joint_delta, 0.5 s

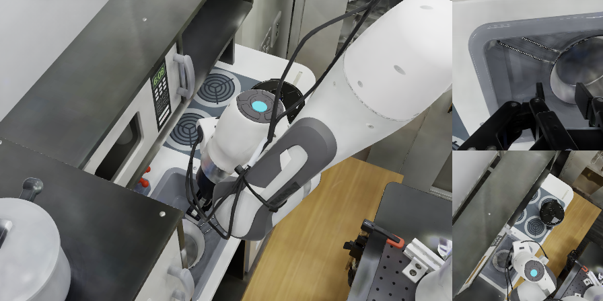R joints 20 10 -9 -148 30 175 -17, 505 59 91, 28 8 -96, 5 99 9, 38. Camera 225 531 1034, 25 -53 -81, -90 -43 0

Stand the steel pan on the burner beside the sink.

R475515529515528503473499
